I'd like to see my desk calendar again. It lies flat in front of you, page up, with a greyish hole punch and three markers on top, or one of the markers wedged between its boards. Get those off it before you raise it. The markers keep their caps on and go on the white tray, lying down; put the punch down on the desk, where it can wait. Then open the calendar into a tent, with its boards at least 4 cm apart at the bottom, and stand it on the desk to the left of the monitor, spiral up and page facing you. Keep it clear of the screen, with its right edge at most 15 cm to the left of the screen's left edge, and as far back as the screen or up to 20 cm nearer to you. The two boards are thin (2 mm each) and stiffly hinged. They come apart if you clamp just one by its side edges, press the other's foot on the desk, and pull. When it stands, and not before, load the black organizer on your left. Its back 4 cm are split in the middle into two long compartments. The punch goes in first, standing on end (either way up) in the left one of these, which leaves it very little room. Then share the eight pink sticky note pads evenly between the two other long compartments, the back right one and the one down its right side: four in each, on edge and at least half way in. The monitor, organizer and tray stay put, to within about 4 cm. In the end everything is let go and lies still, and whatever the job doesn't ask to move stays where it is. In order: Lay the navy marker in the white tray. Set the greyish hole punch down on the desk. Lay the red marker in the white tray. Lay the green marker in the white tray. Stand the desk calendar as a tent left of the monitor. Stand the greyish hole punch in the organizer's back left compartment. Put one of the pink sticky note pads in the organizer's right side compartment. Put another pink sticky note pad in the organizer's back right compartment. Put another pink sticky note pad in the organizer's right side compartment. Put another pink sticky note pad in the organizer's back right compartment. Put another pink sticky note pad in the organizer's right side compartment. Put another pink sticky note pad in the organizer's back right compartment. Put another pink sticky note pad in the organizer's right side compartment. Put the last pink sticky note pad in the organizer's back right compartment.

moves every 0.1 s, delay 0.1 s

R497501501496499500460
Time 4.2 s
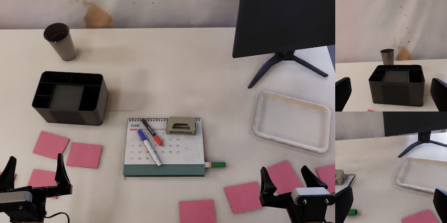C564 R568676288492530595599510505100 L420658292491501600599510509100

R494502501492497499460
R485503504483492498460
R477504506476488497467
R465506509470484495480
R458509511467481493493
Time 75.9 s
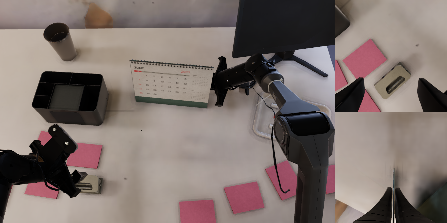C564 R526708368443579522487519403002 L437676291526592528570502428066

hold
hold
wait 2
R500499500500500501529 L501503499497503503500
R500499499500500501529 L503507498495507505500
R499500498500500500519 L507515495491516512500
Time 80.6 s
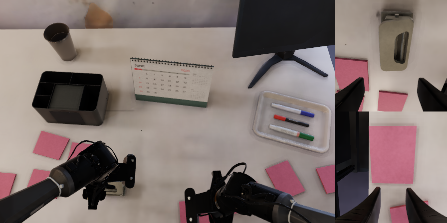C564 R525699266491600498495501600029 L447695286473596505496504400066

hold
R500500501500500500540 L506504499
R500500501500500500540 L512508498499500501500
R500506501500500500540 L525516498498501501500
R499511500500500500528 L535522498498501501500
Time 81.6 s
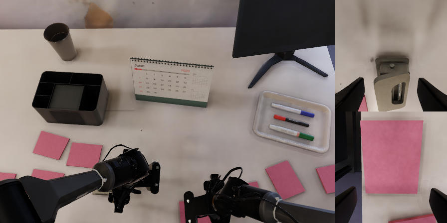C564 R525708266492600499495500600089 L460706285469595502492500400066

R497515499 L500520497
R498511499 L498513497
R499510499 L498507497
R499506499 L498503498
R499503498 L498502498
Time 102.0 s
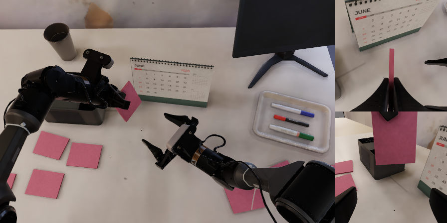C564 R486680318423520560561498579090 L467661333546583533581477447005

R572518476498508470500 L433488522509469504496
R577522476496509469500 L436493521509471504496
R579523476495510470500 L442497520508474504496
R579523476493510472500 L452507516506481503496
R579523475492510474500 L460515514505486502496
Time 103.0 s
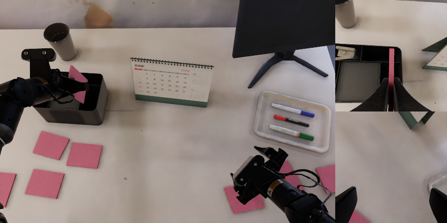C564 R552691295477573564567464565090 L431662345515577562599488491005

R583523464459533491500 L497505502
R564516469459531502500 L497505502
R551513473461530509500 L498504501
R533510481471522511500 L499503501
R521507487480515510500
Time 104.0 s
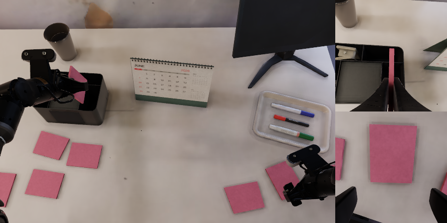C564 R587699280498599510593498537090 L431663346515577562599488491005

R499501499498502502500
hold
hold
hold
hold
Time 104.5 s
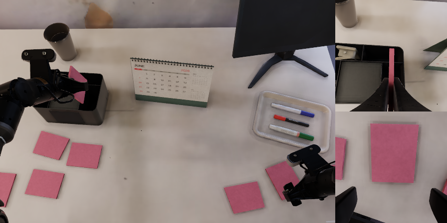C564 R586699280497600508593500536090 L431663346515577562599488491005

hold
L499505500
L498510501
L498514500
L499516499
L500515496499500500496
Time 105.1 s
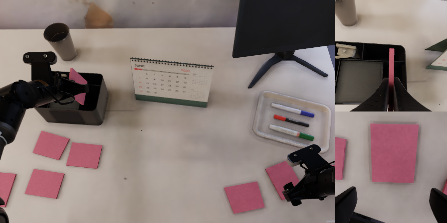C564 R586699280496600508593500536090 L430666346515577562599488491005

L500513495
L500514499496500500496
L501515503493501500496
L501521507490501501496
L502524508488502501496
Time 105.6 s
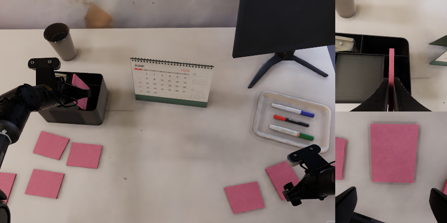C564 R586699280496600508593500536090 L430673346515580559599488492005

L502528506489502501496
L503530503491502501496
L504526501494502501496
L504521500497501501496
L503512500
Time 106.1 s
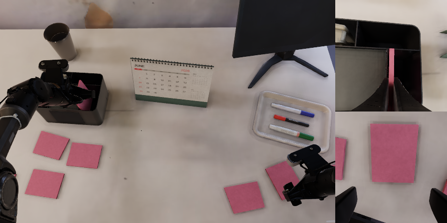C564 R586699280496600508593500536090 L429685348514587548599488493005

L502506500
L503501500
L503500499
L503500499
L503500499
L502500499
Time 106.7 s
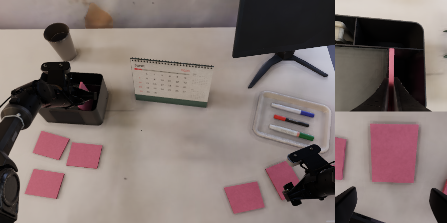C564 R586699280496600508593500536090 L429687348514587548599488493005

hold
hold
hold
L500500499500501500540
L500500499500501500540
L500500499500500500540
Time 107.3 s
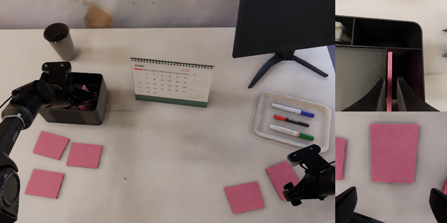C564 R586699280496600508593500536090 L430687348514587548599489492025

L500500500500500499540
L500500500500499499540
L500499500500499499524
L500500500500500500508
hold
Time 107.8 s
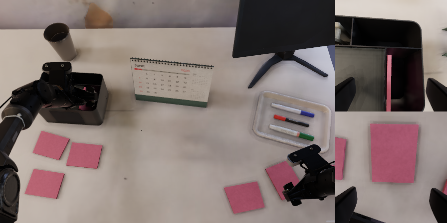C564 R586699280496600508593500536090 L430687348514587548599489491089

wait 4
L500493498
L499487496
L497477487498494498500
L494469479497489496500
L490477469494477492500
L488489463493468489500
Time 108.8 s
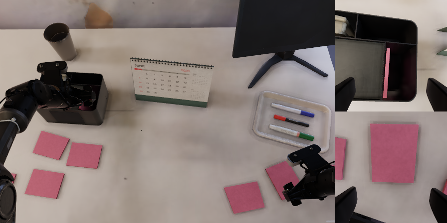C564 R586699280496600508593500536090 L430681344514587547599485499089

L487505457490460487500
L486514455487457485500
L485521454482453484500
L485526454478451482500
L486532456472450481500
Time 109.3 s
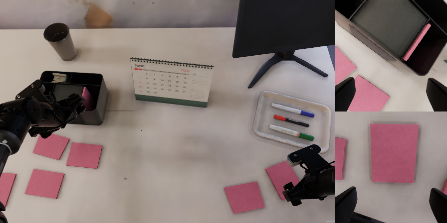C564 R586699280496600508593500536090 L425684327507593537577472556089

L486535457468451481500
L489534464468458483500
L493530470471463485500
L496519480479474489500
L497512487485482493500
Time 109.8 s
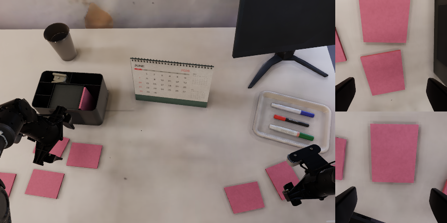C564 R586699280496600508593500536090 L420696313515599505524492597089

L499505493491490496500
L500502496495495498500
L500500497497498499500
L500500498497499499500
hold
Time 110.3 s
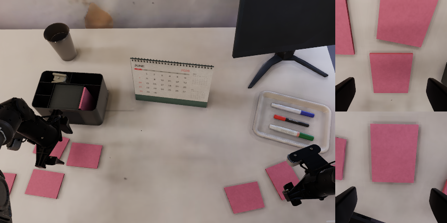C564 R586699280496600508593500536090 L419698311518598499512499599089

hold
L500501498
hold
hold
hold
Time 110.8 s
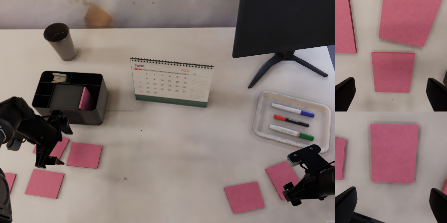C564 R586699280496600508593500536090 L420699310519598497512501599089

hold
R500506501 L499505500
R500512501 L500511501
R499524502 L500524502
R498534503 L500534503
R498532503 L501534503
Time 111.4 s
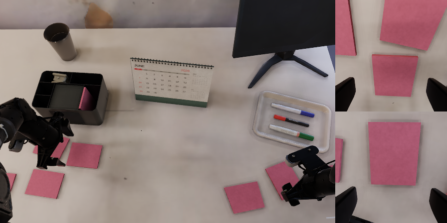C564 R586704280496600507594502535090 L419703310520598494510503599089

R499527503 L501529503502502501500
R499520503 L501521503502502501500
R499516502 L502517502502502501500
R498512501 L503513501
R498511500 L503512500
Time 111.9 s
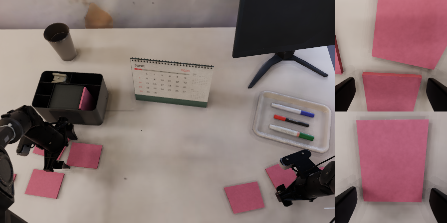C564 R586713281496600507594502533090 L419712311519598495510503599089

R498507499 L502508500
R499505499 L502505500
R498504498 L502503500
R498504497 L502503500
R498504497 L502503500
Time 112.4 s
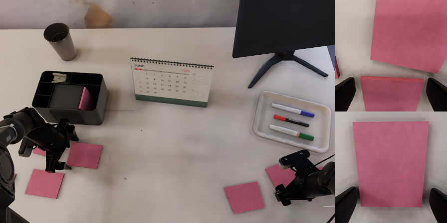C564 R586714282496600508594501533090 L419714311519598495510503599089

R498504497 L502503500
R498504497 L501502499
R497504496 L501502499
R497503496 L501502498
R497503496 L501502498
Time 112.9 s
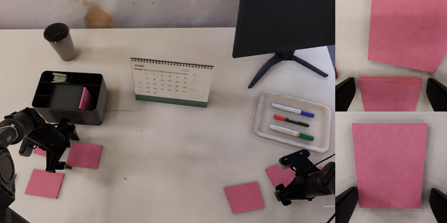C564 R587714282497600509594500534090 L420714311519598496511502599089

R497503495 L501502498
R497503495 L501501498
R497503495 L501501498
R497503495 L501501498
R497503495499500500475 L501501498499501499475
R497503495499500500475 L501501498499500499475
R498503495499501500486 L500501497499500499487
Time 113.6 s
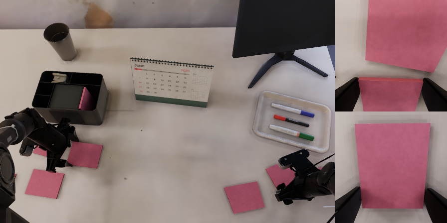C564 R586714282497600509594500535077 L420715312519598498511500599077

R499503496499500500490 L500501497499500500490
R499503496499500500490 L500501498499500500490
R499503496499500500490 L500501498499500500490
R499503496 L500501498
R499503496 L500501498
R498503496 L500501498
R498503496 L500501498
R498503496
R498503496
R499503496
R498503496
R498503496
R498503496
R498503496
R499503496
R499503496
R498496496 L500492500
R498490496 L500484500
R493478503505499498490 L500470500507508503490
R489467512511497495490 L499456505516515507490
R480455526522497494490 L498439513530528514490
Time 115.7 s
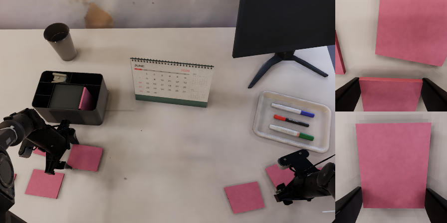C564 R584711282497599512594498535075 L420711309518598496515501599075

R473447537529498495490 L498428518540537520490
R465443543533499500490 L498418520546543527490
R460441547533500504490 L497412524550544531490
R449448546532494508490 L498409526550542536490
R439456543531488510490 L499408527550540538490
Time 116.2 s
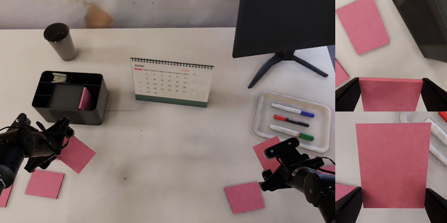C564 R570694295498589545592484537075 L421686311501592540567470568075

R430468536527482510490 L503418534549533536490
R424475530524478511490 L507428539549527533490
R421482526520478512490 L510436543547522527490
R420485524518479513490 L512438543545519523490
R419485523516482515490 L513439544541518520490
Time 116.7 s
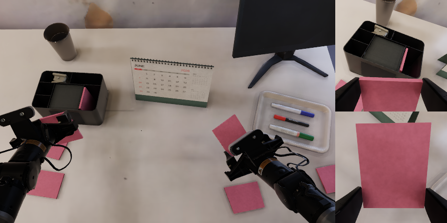C564 R541687308471570565581481556075 L422666323495554584597483517075

R417481524516484518490 L515443544537516517490
R416478526516486521490 L513455551525513511490
R415477526515487523490 L510465557516509506490
R415476524514487525490 L507472562509505503490
R414475522514487527490 L506474564507504501490
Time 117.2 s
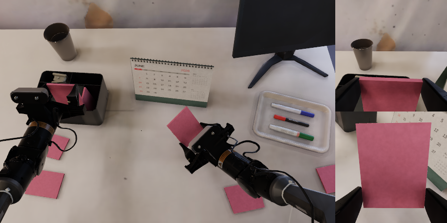C564 R509687316444551566571488570075 L427658342506530595600499495075

R421476519512488527490 L506476564506502500490
R429476517511489526490 L507478563506502500490
R448477512509491521490 L507488551504502500490
R462478508508493516490 L504496539502501500490
R478479504506496511490 L503497524502501500490
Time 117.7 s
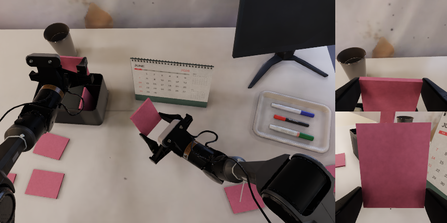C564 R482686323425525561563498578075 L429662365508533594600500492075

R487480502504497507490 L503494515502501500490
R492481502503498505490 L503485510505501499490
R493482502503498505490 L503477508507500499490
R493483501504498504490 L503472508508500499490
R493483501504499504490 L503471508508501499490
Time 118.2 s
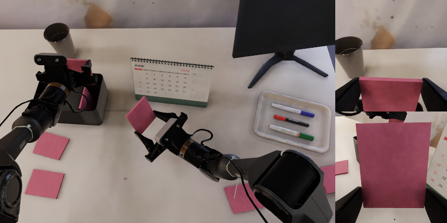C564 R479685324423521560561500579075 L429670368508539592600500492075

R495485501503499504490 L502471508508501499490
R497489501502499503490 L501471508508500499490
R499492500 L501475506507500499490
R499495499 L501481503506500500490
R500497500 L500486501504500499490
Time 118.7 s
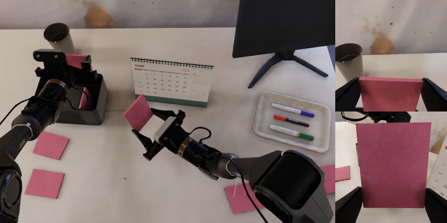C564 R478682325421517559560500580075 L430666369508536593600500491075

L500490501
L500495501
L501498500
hold
hold
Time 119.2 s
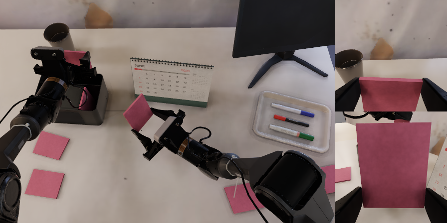C564 R478681324421517559560500580075 L430663370508533594600499492075

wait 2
L500507500
L500513499500500498490
L500520499
L499528499498500497490
L499533499497499498490
L498533499497499499490
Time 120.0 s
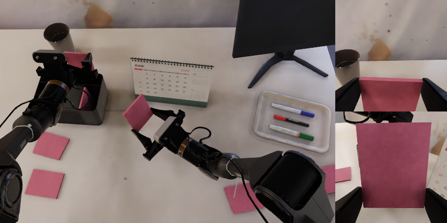C564 R478681324421517559560500580075 L431665370510530595599497490075

L498535499
L498537499
L498540499
L498541499
L498537498
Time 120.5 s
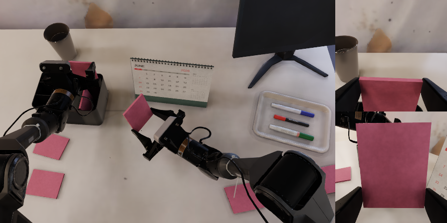C564 R478681324421517559560500580075 L430677370510531595599496491075

L498532498
L499522498
L499515498
L499511498
L499511498
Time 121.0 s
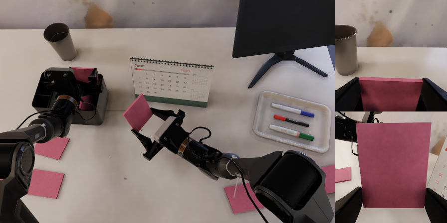C564 R478681324421517559560500580075 L430683370510530595599496491075

L499511497
L500510498
L500506498
L500503499
hold
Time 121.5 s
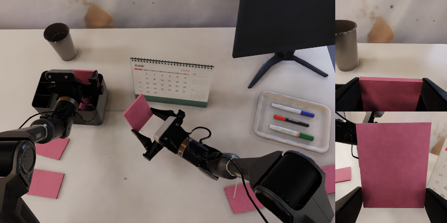C564 R478681324421517559560500580075 L430686369509532594600496492075

hold
hold
L500500500500500500516
L500500500500500500516
L500500500500500500510
hold
